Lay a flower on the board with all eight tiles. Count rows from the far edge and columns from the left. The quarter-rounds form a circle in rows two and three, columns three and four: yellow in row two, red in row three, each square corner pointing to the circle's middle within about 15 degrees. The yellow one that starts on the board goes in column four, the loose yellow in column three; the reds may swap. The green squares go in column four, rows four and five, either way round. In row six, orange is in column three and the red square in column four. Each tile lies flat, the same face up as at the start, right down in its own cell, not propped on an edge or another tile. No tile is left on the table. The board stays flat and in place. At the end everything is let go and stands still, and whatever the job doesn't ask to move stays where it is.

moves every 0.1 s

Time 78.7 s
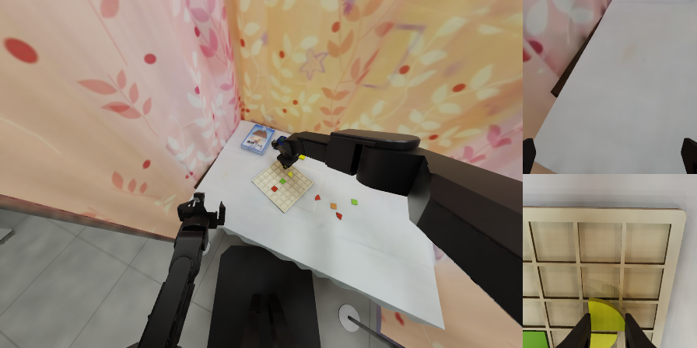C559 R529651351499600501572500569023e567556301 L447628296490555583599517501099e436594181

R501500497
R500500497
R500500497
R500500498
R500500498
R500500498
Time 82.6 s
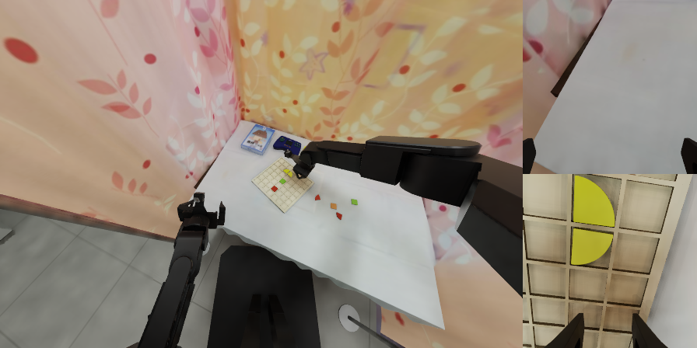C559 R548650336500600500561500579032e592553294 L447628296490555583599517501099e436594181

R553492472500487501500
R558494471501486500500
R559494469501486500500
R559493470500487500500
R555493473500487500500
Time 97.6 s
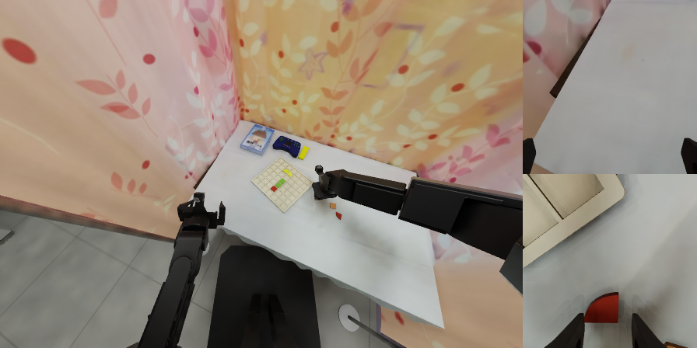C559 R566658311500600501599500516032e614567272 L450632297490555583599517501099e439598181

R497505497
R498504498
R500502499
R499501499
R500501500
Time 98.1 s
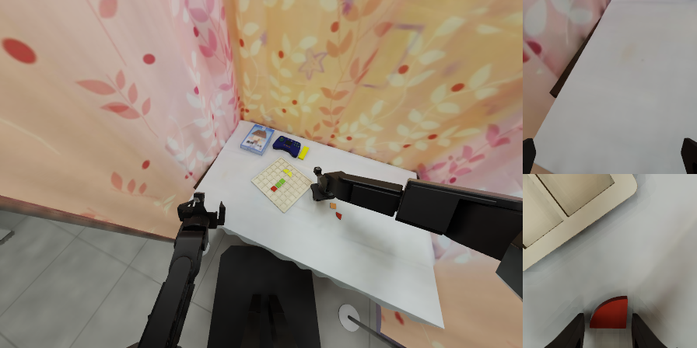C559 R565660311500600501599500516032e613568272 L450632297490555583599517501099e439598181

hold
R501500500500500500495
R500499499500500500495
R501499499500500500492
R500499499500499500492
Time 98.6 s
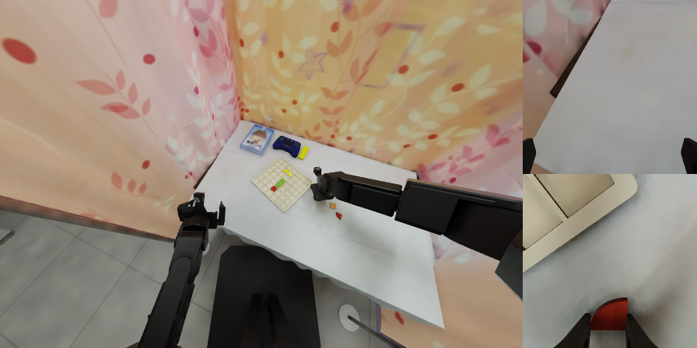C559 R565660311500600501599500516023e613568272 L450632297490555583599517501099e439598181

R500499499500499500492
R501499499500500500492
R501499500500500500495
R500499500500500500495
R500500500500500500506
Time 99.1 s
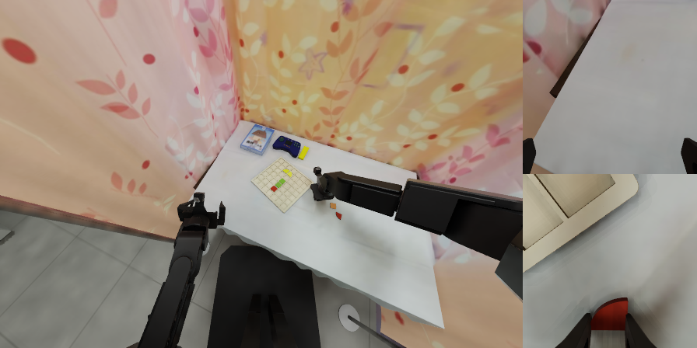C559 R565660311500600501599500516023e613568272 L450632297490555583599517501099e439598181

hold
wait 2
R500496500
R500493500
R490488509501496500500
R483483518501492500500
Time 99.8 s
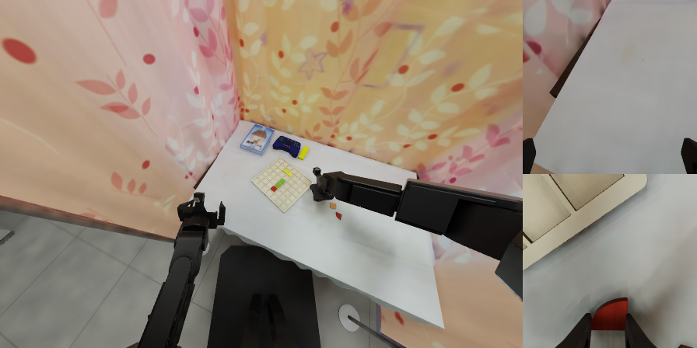C559 R564659310500600499598500518023e611568274 L450632297490555583599517501099e439598181

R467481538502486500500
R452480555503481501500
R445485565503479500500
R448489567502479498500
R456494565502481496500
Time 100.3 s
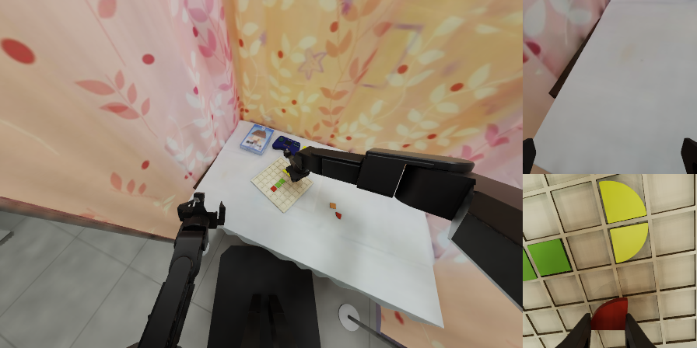C559 R535650335496600499583504555023e590561294 L449629298490555583599517501099e438595183

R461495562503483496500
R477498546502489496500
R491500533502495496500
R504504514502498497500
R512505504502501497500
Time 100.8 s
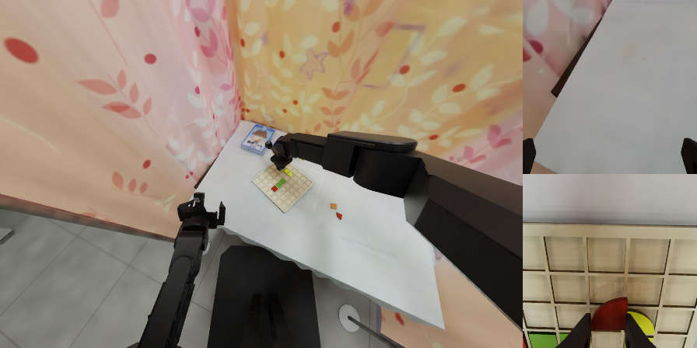C559 R521649347498600500572502569023e567557301 L447628296490555583599517501099e436594181

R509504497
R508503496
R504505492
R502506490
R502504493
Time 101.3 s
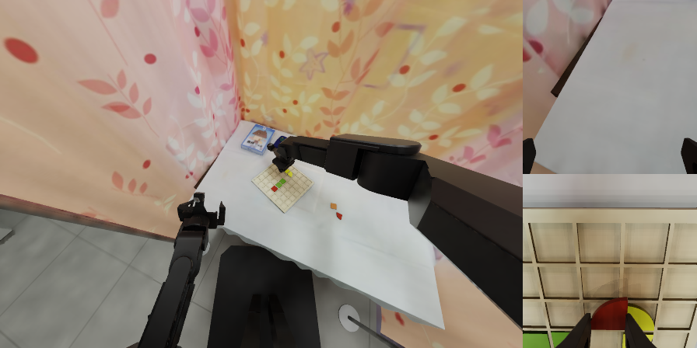C559 R524651345498600501573501568023e569558300 L447628296490555583599517501099e436594181

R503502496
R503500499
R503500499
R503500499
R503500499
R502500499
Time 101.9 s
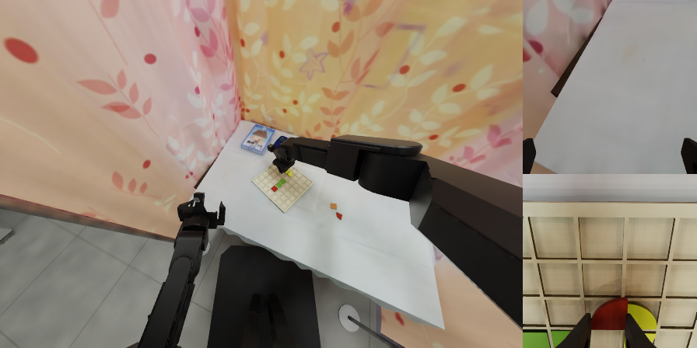C559 R524652345499600501573500568023e570558300 L447628296490555583599517501099e436594181

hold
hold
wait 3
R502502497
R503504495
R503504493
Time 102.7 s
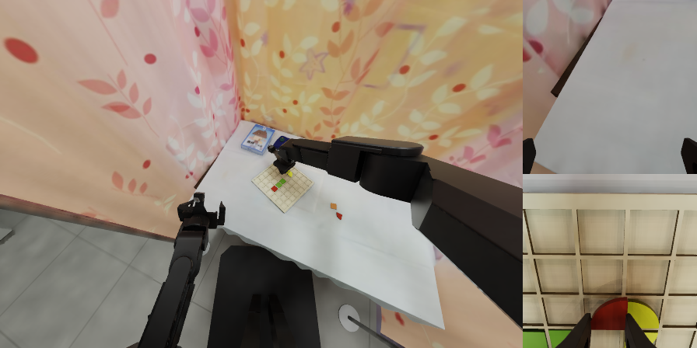C559 R525653343499600501573500568023e571559299 L447628296490555583599517501099e436594181

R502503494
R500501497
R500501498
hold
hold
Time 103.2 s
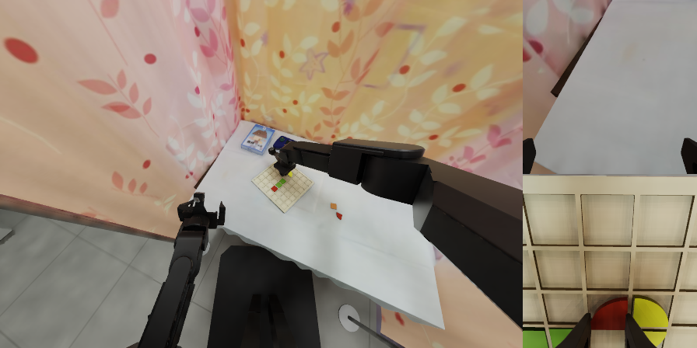C559 R525654342499600501573500569023e572559298 L447628296490555583599517501099e436594181

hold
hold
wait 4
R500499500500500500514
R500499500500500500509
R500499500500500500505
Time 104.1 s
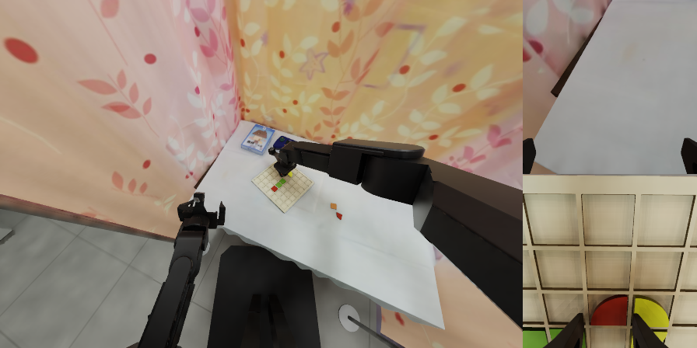C559 R525654342499600501573500569033e572559298 L447628296490555583599517501099e436594181

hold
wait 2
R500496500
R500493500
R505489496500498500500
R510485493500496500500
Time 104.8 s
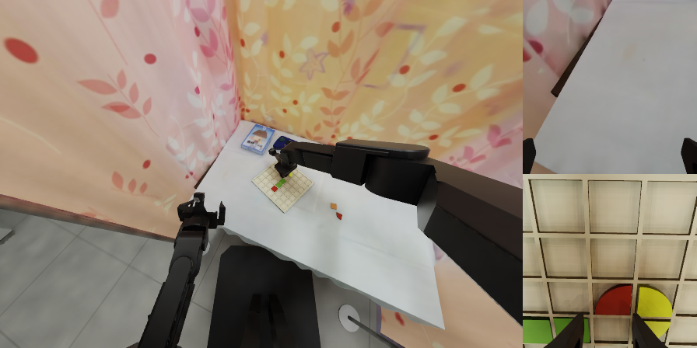C559 R527653339499600500572501570032e576559297 L447628296490555583599517501099e436594181

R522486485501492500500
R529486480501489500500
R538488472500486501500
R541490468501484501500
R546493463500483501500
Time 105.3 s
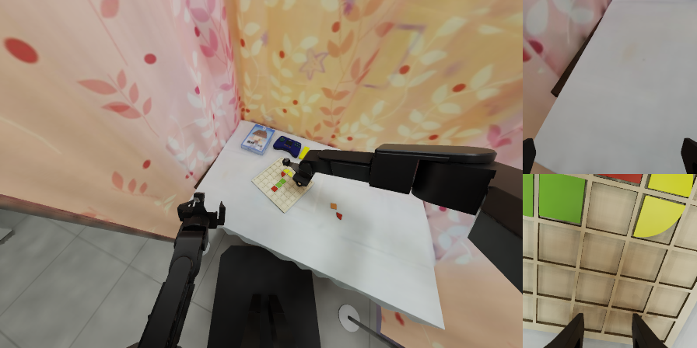C559 R546650325500600500555500584032e597554291 L447628296490555583599517501099e436594181

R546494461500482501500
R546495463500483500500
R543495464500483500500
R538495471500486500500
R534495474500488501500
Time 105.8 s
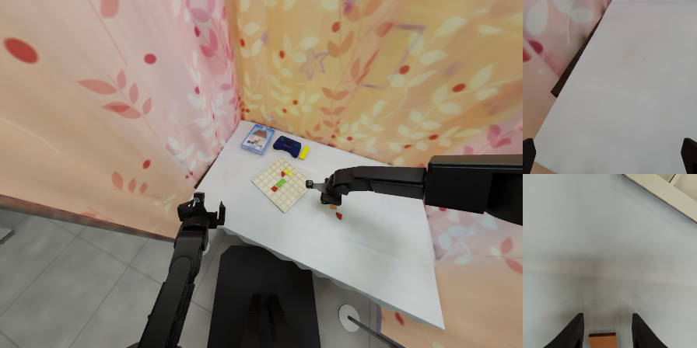C559 R568650305500600500527500596032e615546280 L447628296490555583599517501099e436594181

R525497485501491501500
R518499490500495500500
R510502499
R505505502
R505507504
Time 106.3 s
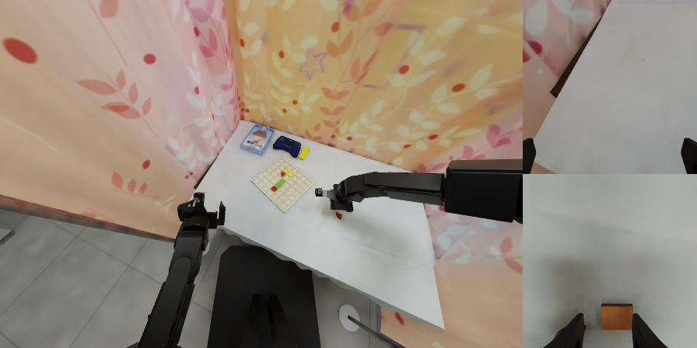C559 R578656301498600501520500598032e622548277 L450632297490555583599517501099e439598181

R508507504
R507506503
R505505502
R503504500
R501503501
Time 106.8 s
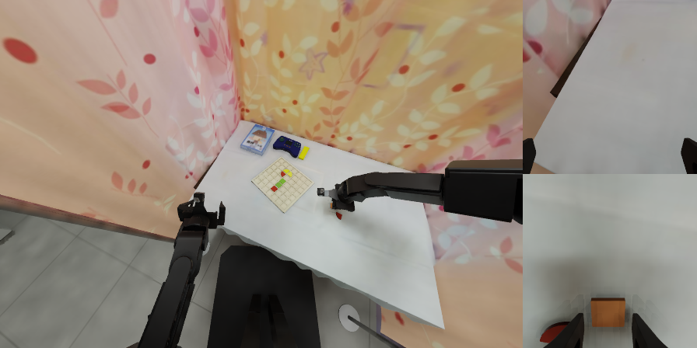C559 R580657302499600501521499598032e622548277 L450632297490555583599517501099e439598181

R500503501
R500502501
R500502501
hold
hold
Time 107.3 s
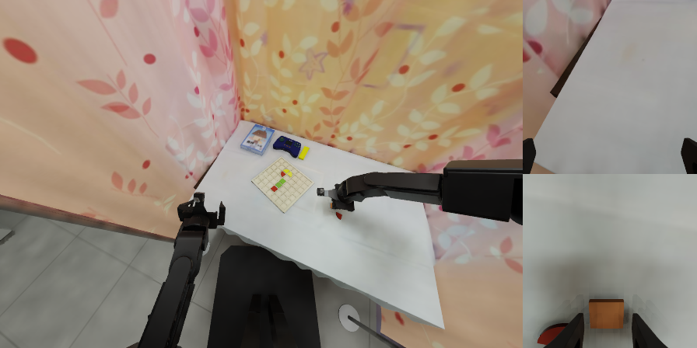C559 R580657302499600501521499598032e622548277 L450632297490555583599517501099e439598181

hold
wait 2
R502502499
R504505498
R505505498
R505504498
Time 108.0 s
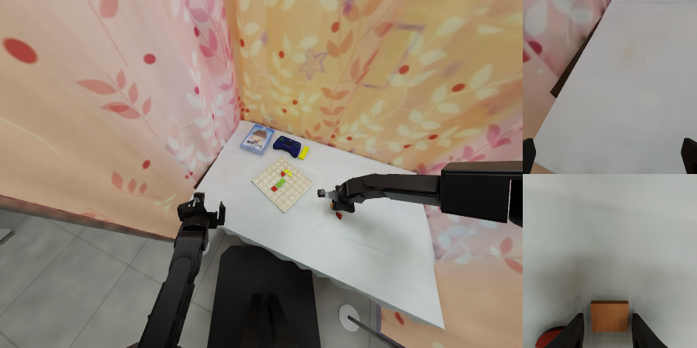C559 R582659302499600501521499598032e622549277 L450632297490555583599517501099e439598181

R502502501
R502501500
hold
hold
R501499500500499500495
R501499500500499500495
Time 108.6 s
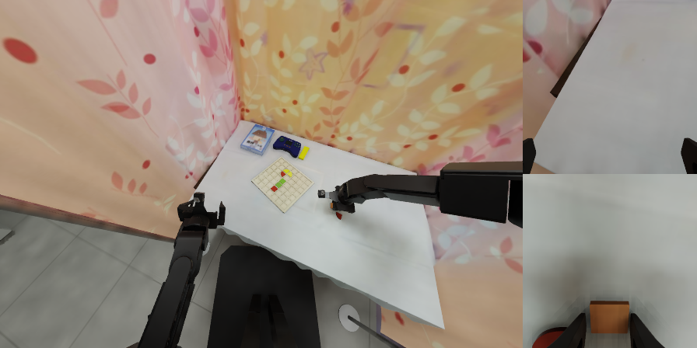C559 R582660302499600501520499598028e621549277 L450632297490555583599517501099e439598181

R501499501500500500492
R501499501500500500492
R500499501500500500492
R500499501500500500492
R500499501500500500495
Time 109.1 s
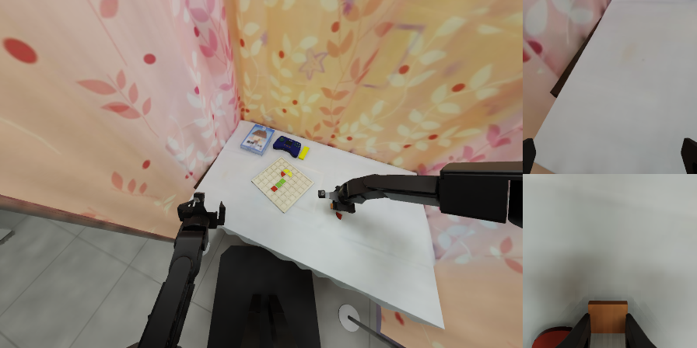C559 R582660301499600501520499598023e621549277 L450632297490555583599517501099e439598181

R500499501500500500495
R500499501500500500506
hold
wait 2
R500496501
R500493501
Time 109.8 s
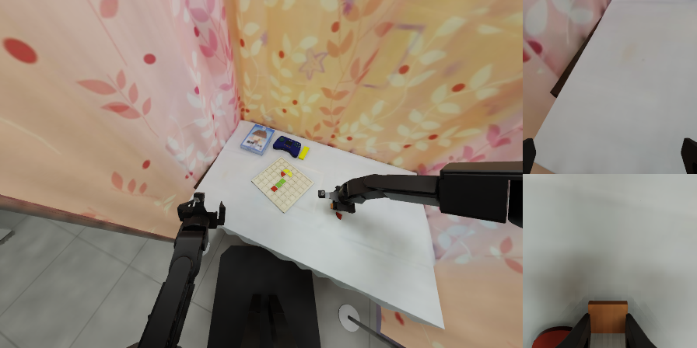C559 R582660301499600500520500598023e621549277 L450632297490555583599517501099e439598181

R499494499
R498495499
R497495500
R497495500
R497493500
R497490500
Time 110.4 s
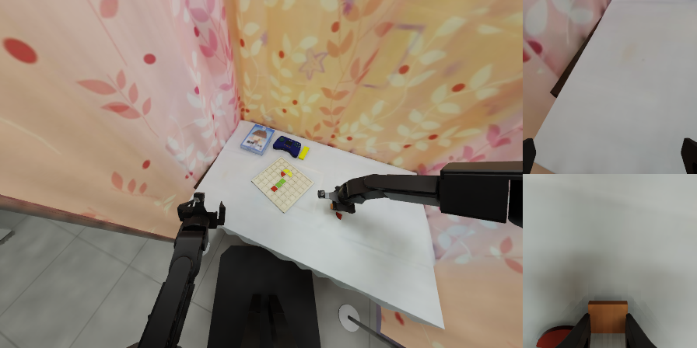C559 R582660301499600500519500598023e621549277 L450632297490555583599517501099e439598181

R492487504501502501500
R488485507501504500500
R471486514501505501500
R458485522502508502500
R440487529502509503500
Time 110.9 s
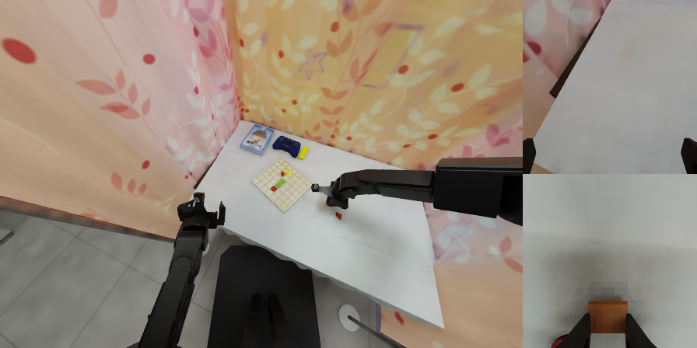C559 R573655305502600498532501595023e618550280 L450632297490555583599517501099e439598181

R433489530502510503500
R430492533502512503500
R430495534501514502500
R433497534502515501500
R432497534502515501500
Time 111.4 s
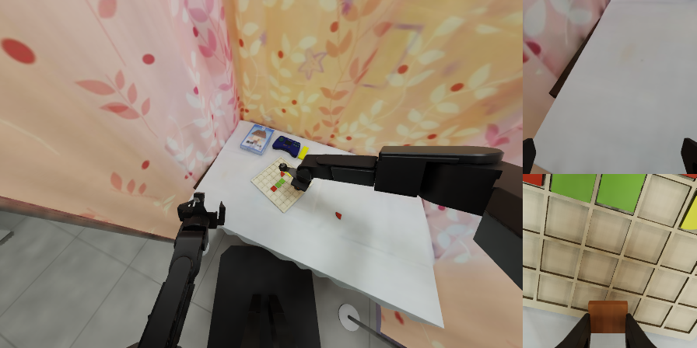C559 R538649324500600501553499585023e595556294 L449629298490555583599517501099e438595183

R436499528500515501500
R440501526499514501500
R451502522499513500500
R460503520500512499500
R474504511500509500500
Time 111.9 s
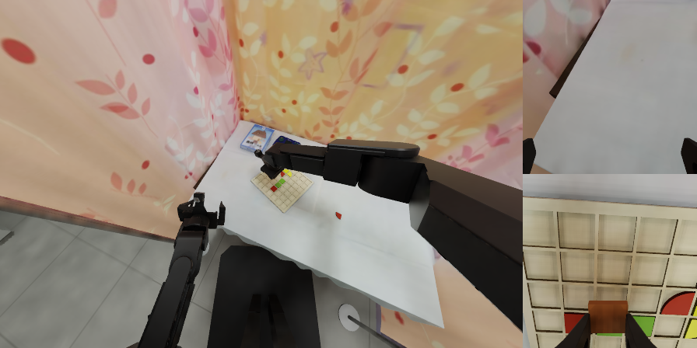C559 R511648336499600502569499572023e570561301 L449629298490555583599517501099e438595183

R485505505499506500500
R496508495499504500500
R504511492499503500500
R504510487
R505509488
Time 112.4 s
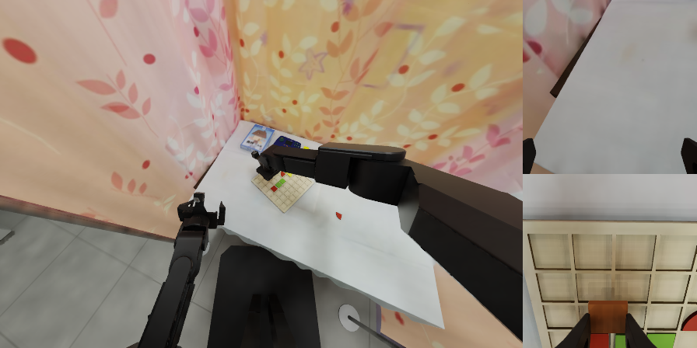C559 R509654333500600501572499569023e567566299 L450632297490555583599517501099e439598181

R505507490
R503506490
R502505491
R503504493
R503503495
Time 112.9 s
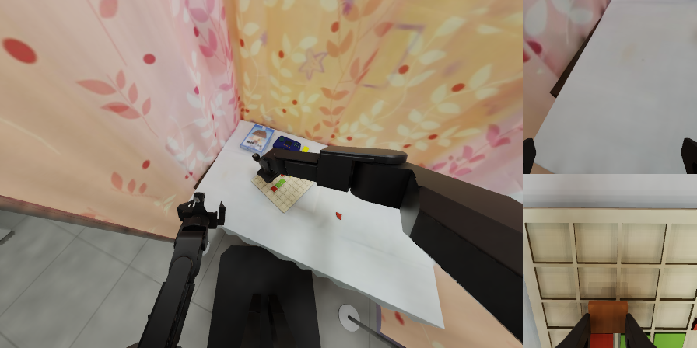C559 R510655331499600501573500569023e568567298 L450632297490555583599517501099e439598181

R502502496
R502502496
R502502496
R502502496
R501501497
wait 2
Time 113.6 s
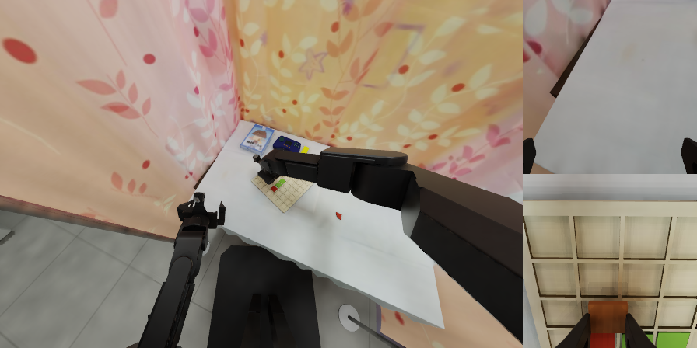C559 R511656330499600501573500569023e569568297 L450632297490555583599517501099e439598181

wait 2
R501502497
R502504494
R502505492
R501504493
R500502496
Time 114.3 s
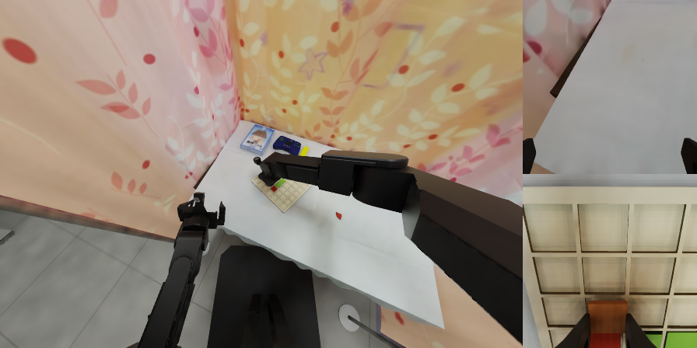C559 R511658328499600501573500568023e570569296 L450632297490555583599517501099e439598181

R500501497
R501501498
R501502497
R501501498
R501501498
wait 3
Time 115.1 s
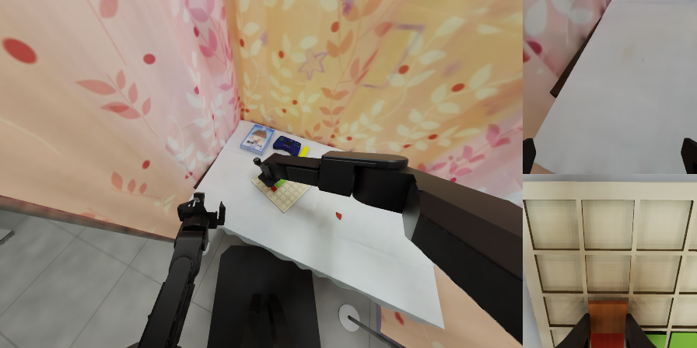C559 R511658327499600501573500569023e570569296 L450632297490555583599517501099e439598181

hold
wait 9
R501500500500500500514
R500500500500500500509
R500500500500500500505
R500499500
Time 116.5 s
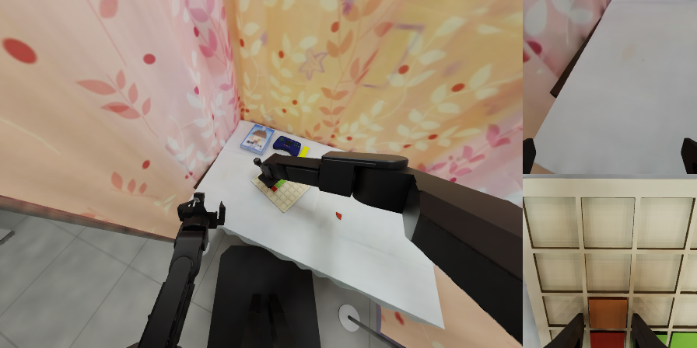C559 R511658327499600501573500569033e571569296 L450632297490555583599517501099e439598181

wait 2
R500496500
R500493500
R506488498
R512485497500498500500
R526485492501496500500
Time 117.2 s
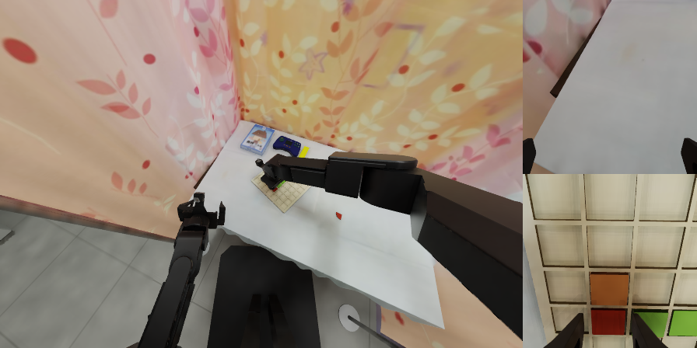C559 R515656324499600500572501570033e577568295 L450632297490555583599517501099e439598181

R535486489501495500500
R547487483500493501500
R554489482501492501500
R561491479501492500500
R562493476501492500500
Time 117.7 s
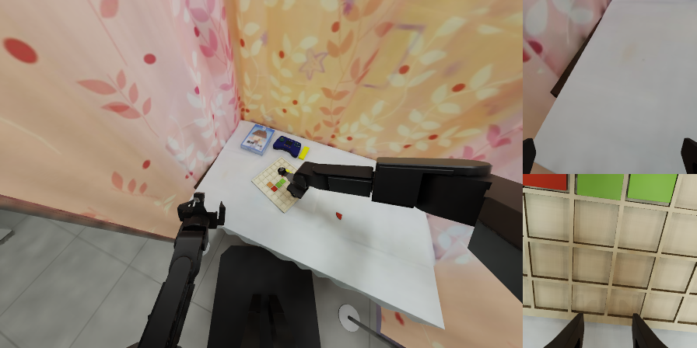C559 R542654313500600500563500578033e601562287 L450632297490555583599517501099e439598181

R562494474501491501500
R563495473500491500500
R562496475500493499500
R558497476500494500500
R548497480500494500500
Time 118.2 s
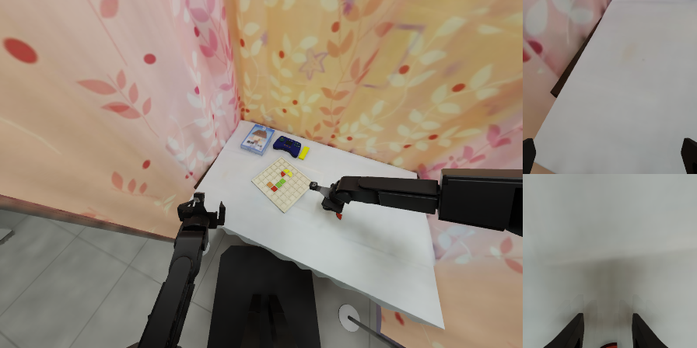C559 R573654299499600501551500586033e623552274 L450632297490555583599517501099e439598181

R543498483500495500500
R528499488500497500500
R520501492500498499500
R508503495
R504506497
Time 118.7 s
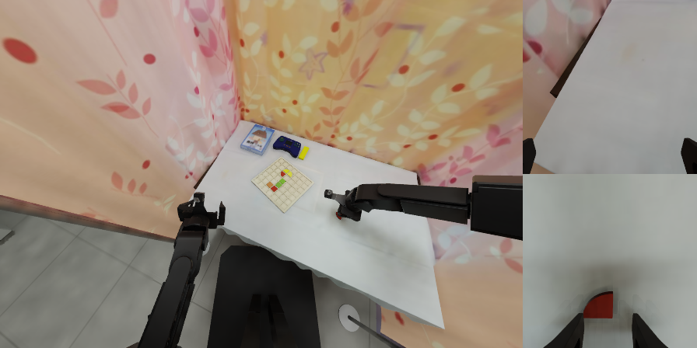C559 R584655293499600501545499589033e629548268 L450632297490555583599517501099e439598181

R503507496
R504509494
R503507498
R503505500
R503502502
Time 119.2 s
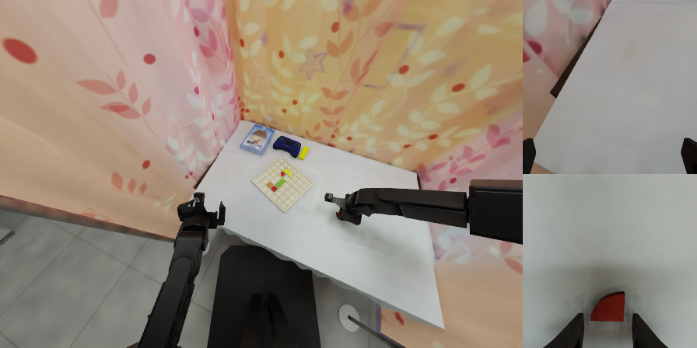C559 R585657291499600501545500589033e629549268 L450632297490555583599517501099e439598181

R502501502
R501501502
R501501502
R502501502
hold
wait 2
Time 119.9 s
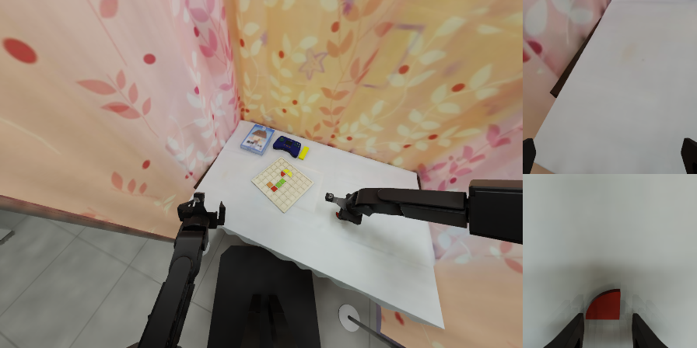C559 R586658291500600501546499589033e629549268 L450632297490555583599517501099e439598181

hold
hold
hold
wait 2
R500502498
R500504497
